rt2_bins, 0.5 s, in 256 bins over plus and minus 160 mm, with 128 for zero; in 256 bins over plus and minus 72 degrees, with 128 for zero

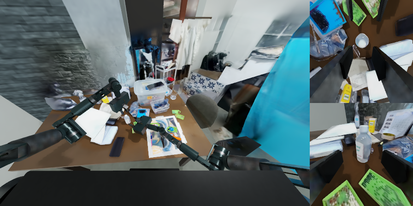R 535 192 69, 44 86 -26, 89 -45 -1, 70. L 573 256 160, 0 1 -100, -90 44 1, 33. Base. Camera 108 2 721, 71 0 -70, 0 -100 0

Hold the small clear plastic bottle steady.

0 136 136 118 127 128 127 31 127 127 126 128 128 128 152 128 128 128
